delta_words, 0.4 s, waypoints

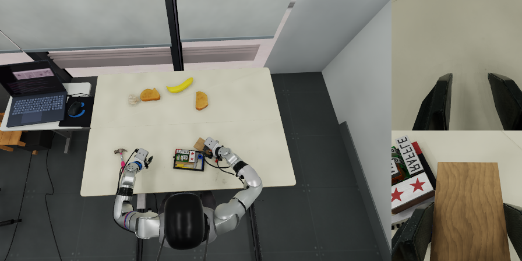R 49 1029 286, -63 66 41, 55 1 83, 64. L -258 1047 242, 32 70 64, 88 3 -47, 35. Camera 1104, 0 94 35, 100 0 0

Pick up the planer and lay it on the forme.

R left 66 up 17 near 27 ccw 17 tipleft 1 close 12 L left 54 up 1 near 15 tipaway 1 ccw 16 tipright 1 open 1
